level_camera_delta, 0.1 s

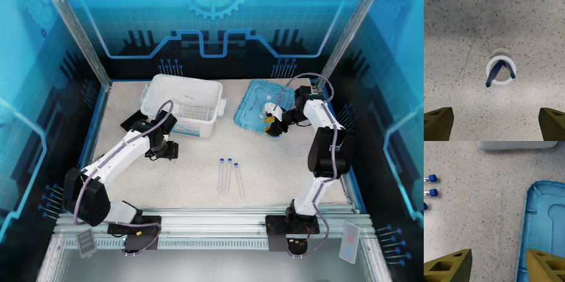R 228 827 547, -68 72 15, 20 -1 98, 40. L -194 826 415, -3 98 21, 100 4 -4, 66. Camera 959, 0 87 50, 100 0 0

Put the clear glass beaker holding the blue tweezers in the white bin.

R500500500500500500499 L509501516504502494499
